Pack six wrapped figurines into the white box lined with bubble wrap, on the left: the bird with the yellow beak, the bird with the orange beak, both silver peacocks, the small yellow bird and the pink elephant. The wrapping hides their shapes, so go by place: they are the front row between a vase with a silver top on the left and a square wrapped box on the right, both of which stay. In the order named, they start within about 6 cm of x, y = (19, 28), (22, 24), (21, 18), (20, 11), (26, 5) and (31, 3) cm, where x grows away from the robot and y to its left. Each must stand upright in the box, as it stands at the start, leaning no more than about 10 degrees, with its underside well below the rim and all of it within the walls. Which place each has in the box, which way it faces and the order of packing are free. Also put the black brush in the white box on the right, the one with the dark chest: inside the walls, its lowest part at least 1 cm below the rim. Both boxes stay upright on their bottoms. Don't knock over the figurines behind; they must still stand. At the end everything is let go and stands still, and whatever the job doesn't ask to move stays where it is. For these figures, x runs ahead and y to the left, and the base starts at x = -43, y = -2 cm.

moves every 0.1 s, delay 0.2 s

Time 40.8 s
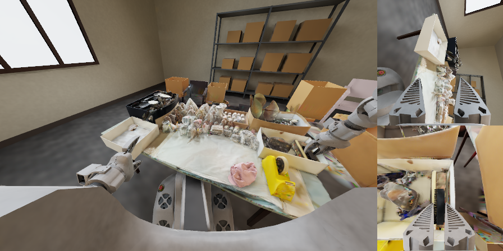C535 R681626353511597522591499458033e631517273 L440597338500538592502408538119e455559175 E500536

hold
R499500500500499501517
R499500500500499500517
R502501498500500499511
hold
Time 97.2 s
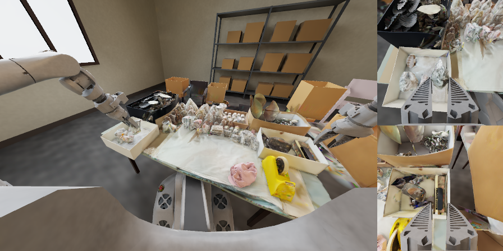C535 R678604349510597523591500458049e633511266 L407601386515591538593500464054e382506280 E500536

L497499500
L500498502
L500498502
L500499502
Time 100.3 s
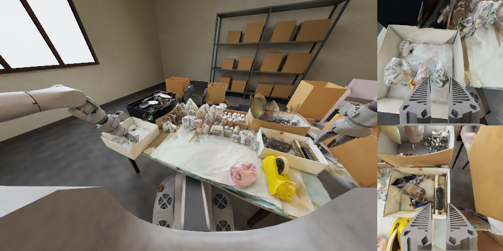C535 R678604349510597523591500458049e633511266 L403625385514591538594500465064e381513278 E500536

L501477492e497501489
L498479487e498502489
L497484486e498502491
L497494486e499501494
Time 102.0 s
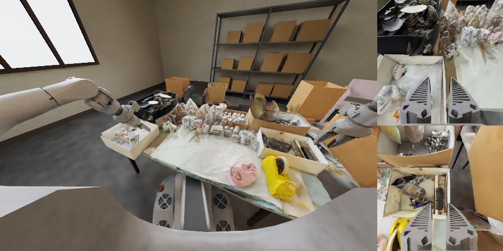C535 R678604349510597523591500458049e633511266 L428614400519584551592503460064e384521283 E500536

L560501516505499495500e514520520
L538500509503499496500e509512512
L517502502e504505505
L505501500
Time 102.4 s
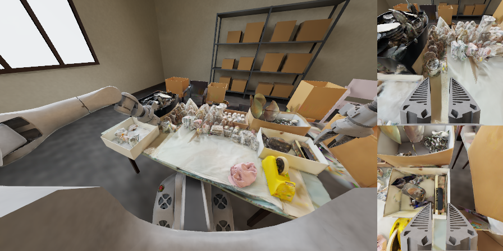C535 R678604349510597523591500458049e633511266 L455614410524577559592501462064e389530292 E500536

L502501500
hold
hold
hold
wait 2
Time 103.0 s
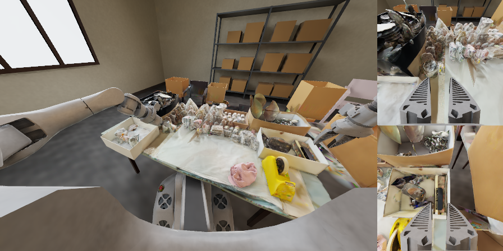C535 R678604349510597523591500458049e633511266 L456614410525577560592500462064e390531293 E500536

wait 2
L501504504500501500493
L503509507500501500493
L504509510500502500485
L504507510500502500485
L504506510501501500485
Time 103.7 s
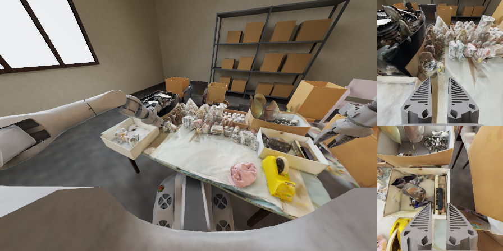C535 R678604349510597523591500458049e633511266 L457619412525577558592500460050e391532295 E500536

L504506510501501500485
L504507509500502500490
L504506508
L503502507
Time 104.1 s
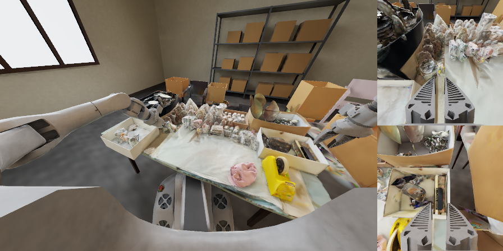C535 R678604349510597523591500458049e633511266 L458622415526577558591500459027e393534298 E500536

L502502506
L502503507
L502503507
L502502506
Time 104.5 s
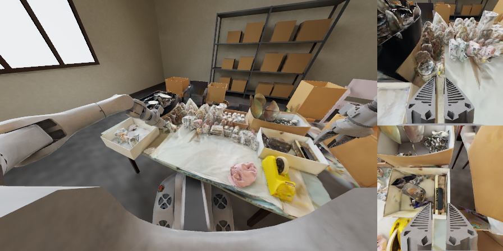C535 R678604349510597523591500458049e633511266 L459625417527577558591500459027e395535300 E500536

L502502506
L502502505
L502501505
L501501505
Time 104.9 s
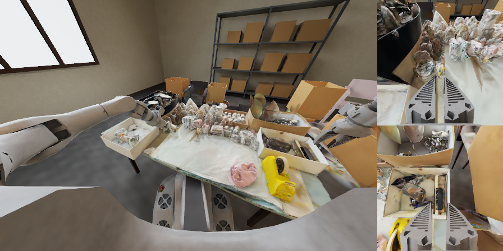C535 R678604349510597523591500458049e633511266 L460627418527577558591500459027e397536301 E500536

L501501505
L501501505
L502500505
L502500505
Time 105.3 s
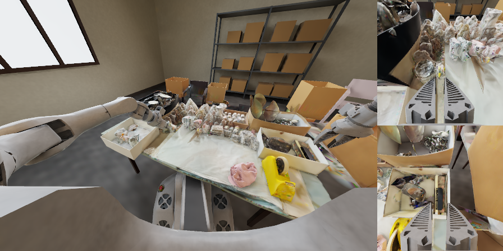C535 R678604349510597523591500458049e633511266 L461628419527577558591500459027e398536302 E500536

L501501505
L501501504
L501501504
L501501505
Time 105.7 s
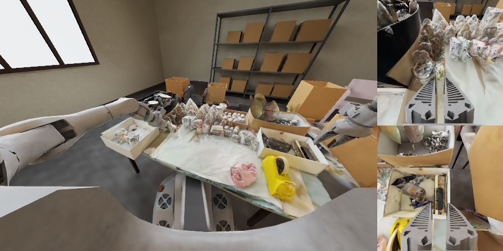C535 R678604349510597523591500458049e633511266 L461629420527577558591500459027e399537303 E500536

L501500504
L501498503
L500497502
L499497502
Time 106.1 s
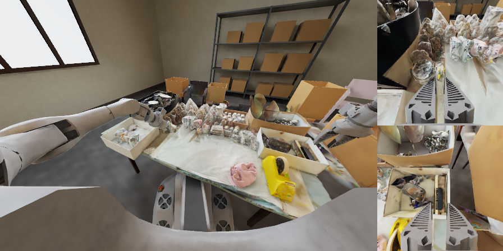C535 R678604349510597523591500458049e633511266 L462631421527577558591499459027e400537304 E500536

L499498501
hold
hold
L499499501501500500493
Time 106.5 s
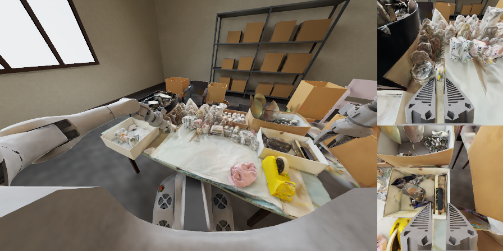C535 R678604349510597523591500458049e633511266 L462630422527577558591500458027e400537304 E500536

L500499500500500500493
L501500499500500500486
L501501499500500500488
L501501499500500499491
L500500500500500500492
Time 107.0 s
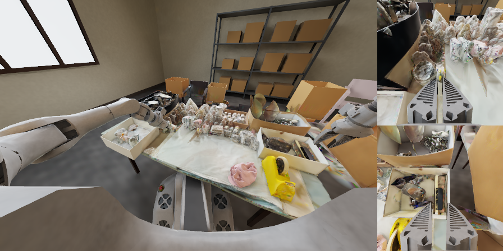C535 R678604349510597523591500458049e633511266 L462630422527577558591500458014e400537303 E500536

L500500500500500500492
L500500499500500500495
L500493497500499499490e496498497
L499474489500498498490e487492489
L496452476500498497490e478484479
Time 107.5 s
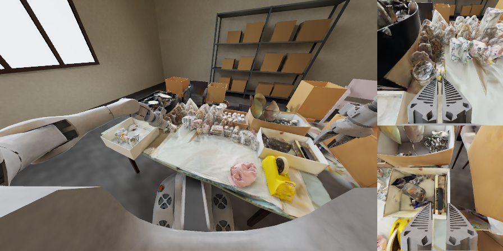C535 R678604349510597523591500458049e633511266 L462629422527576559591499458012e399536302 E500536

L494442463e472479471
L491446454500501503490e474477469
L492458453500502505490e479479472
L493475467500502504490e487486480
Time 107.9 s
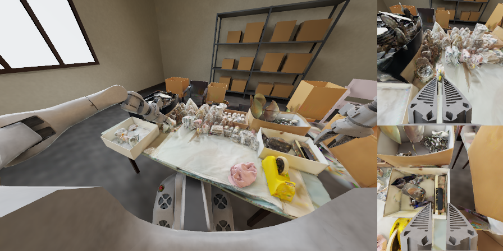C535 R678604349510597523591500458049e633511266 L462609411529575559592496460012e391531295 E500536

L494492486e495494492
L497500496
L499501498
hold
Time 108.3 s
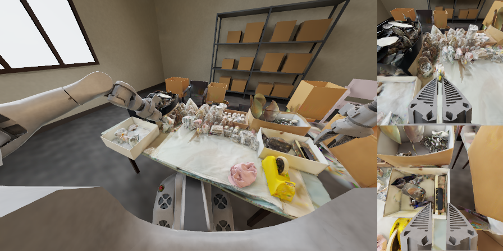C535 R678604349510597523591500458049e633511266 L461600400527576559591499458012e386526288 E500536

hold
L497500500e500501499
L489501500500499499490e497502493
L479503499500498498490e494504485
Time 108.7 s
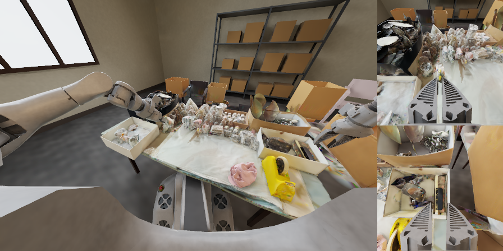C535 R678604349510597523591500458049e633511266 L460600400527576558591500458012e386526287 E500536

L467506497499497497490e491504478
L458509492499497497490e490503473
L451510489499497499490e490500469
L450512484498498501490e491497470
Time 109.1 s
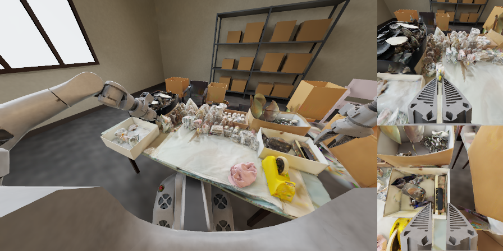C535 R678604349510597523591500458049e633511266 L449597400529574561592496461012e383526279 E500536

L451508481497499502490e493493471
L455507479497500502490e495490473
L461505480497501503490e496488477
L470506480497502504490e498488483
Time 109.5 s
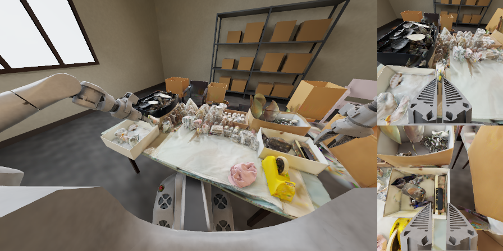C535 R678604349510597523591500458049e633511266 L432596396528574562593497462012e380525269 E500536

L478502485498502503490e499490487
L487506489498501502490e500494493
L494506494e500498498
L498503498
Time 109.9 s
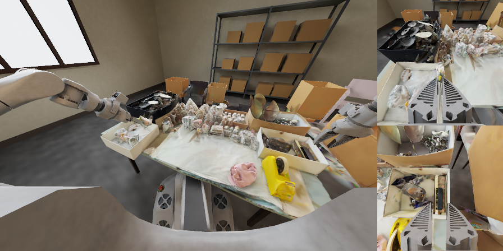C535 R678604349510597523591500458049e633511266 L421595390526576559592500460012e379520262 E500536

hold
hold
hold
L496499504e500501502
L488497513501499499490e500504505
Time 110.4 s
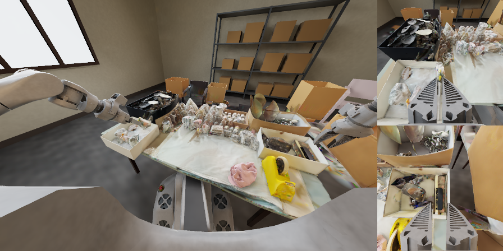C535 R678604349510597523591500458049e633511266 L421596390526577559592500460012e379520262 E500536

L477493524503497497490e500507508
L469491533504496496490e501509511
L465493537505496496490e502510516
L463491540505497497490e503509520
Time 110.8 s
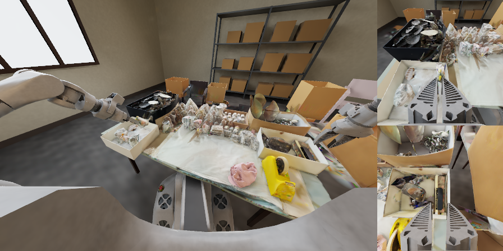C535 R678604349510597523591500458049e633511266 L413597395525576560593499462012e379522264 E500536

L464496536503499498490e505508525
L469493533e506504527
L474494527501501500490e507501527
L477497521499502502490e508498526
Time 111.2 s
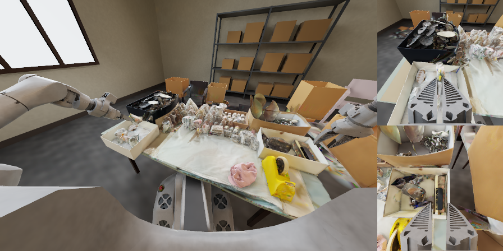C535 R678604349510597523591500458049e633511266 L397599408525574563594498465012e380526273 E500536

L485495516499502501490e508496523
L490493512500502501490e506495517
L494495508e504496511
L499495505e502498506
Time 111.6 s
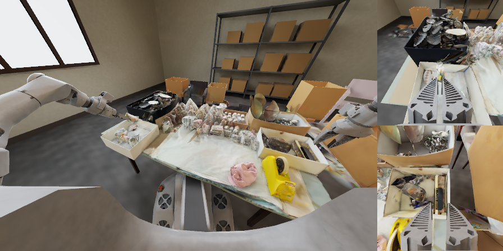C535 R678604349510597523591500458049e633511266 L388601413524576560593499463012e383525282 E500536

L501497503
L501498502
L501498502
L501498502
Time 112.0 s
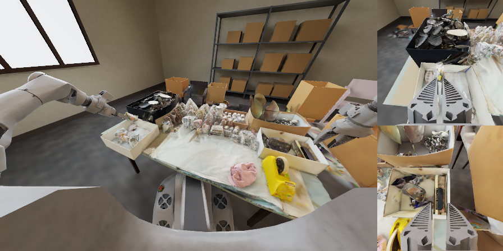C535 R678604349510597523591500458049e633511266 L387600415524576560593500463012e384525283 E500536

L501499501
hold
hold
hold
hold
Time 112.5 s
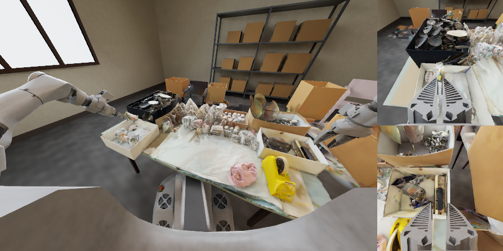C535 R678604349510597523591500458049e633511266 L387600415525576560593500462012e384526284 E500536

L500516502e502505505
L500551503499501500490e506519508
L501579500e509531510
L503572495e507528505
L502538495e503514501
L500511498
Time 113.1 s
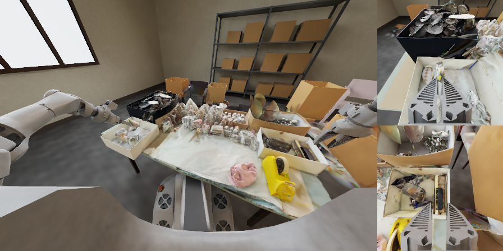C535 R678604349510597523591500458049e633511266 L387619416525576560592500461012e386531286 E500536

hold
hold
hold
hold
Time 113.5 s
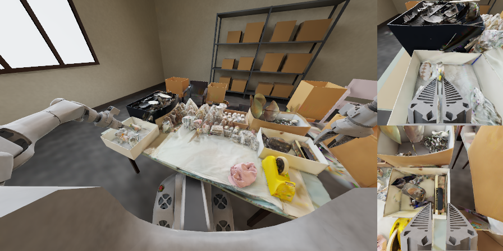C535 R678604349510597523591500458049e633511266 L387625415525577559592500461012e387534287 E500536

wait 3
L501500500501500500520
L501500500501500500520
L499499500500500500516
hold
hold
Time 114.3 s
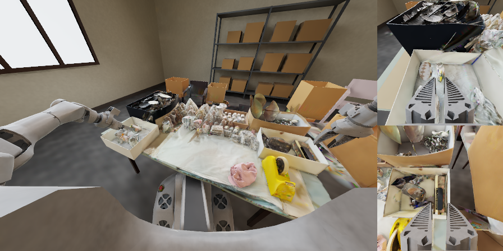C535 R678604349510597523591500458049e633511266 L387625415525576560592500462029e387535286 E500536

hold
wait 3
L499485498e497494496
L497456494e492481489
L494446494e491477487
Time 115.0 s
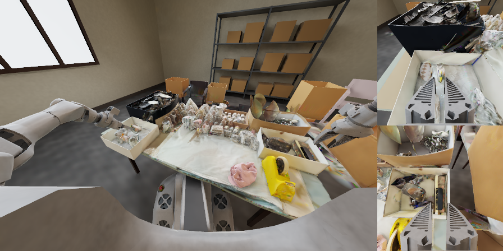C535 R678604349510597523591500458049e633511266 L387624415525577559592499461029e386533286 E500536

L495467497e495486493
L498489499
L500496501
L501497501
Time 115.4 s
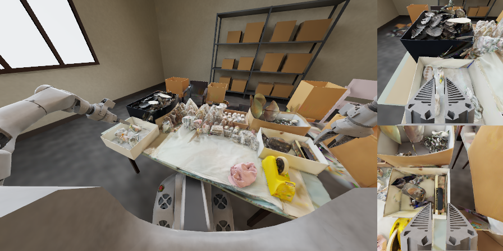C535 R678604349510597523591500458049e633511266 L386611413525577559592500461029e384528283 E500536

L501498501
hold
hold
L506500502e501501502
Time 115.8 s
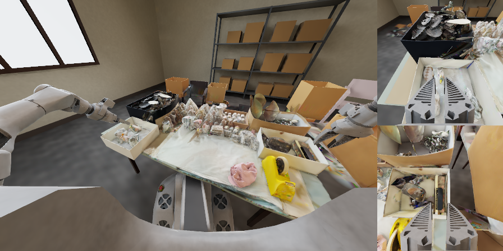C535 R678604349510597523591500458049e633511266 L386610413525576559592500461029e384528283 E500536

L520501507e502504503
L540501512501500498500e504509506
L558502514501500497500e505514507
L570507508499501498500e507518508
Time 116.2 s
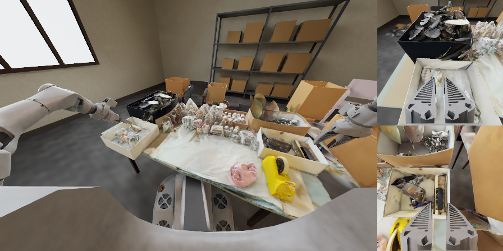C535 R678604349510597523591500458049e633511266 L391610415525576560592499462029e384529284 E500536

L580506501499502498500e508521508
L582505492498503499500e509523507
L578506483497504501500e509523506
L572503477498505502500e510523505
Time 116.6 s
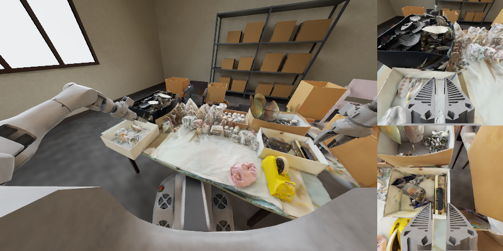C535 R678604349510597523591500458049e633511266 L419611418528575560592496461029e387536286 E500536

L560501475499505503500e509521503
L547501476499505503500e508518502
L533499481500504503500e507514502
L519499488500503502500e504509500
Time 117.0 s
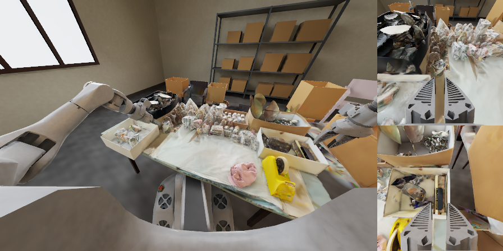C535 R678604349510597523591500458049e633511266 L446611409530577556590498456029e390544288 E500536

L507500495e502504500
hold
hold
hold
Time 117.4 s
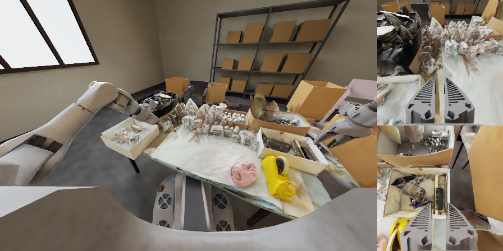C535 R678604349510597523591500458049e633511266 L453611405530578554588499452029e392547289 E500536

hold
hold
L508502503e504504503
L529507511500500497500e515509516
L558513521498500494500e530511531
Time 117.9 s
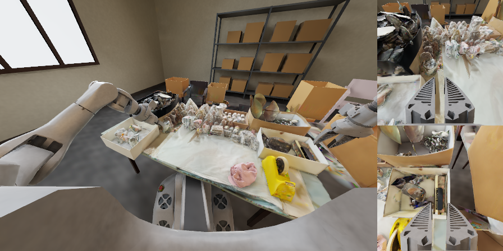C535 R678604349510597523591500458049e633511266 L454611405530578555588499452029e395548292 E500536

L587511528498501493500e545509546
L609504529499503495500e559502552
L618498523500505498500e568493552
L615491515501506501500e571484546
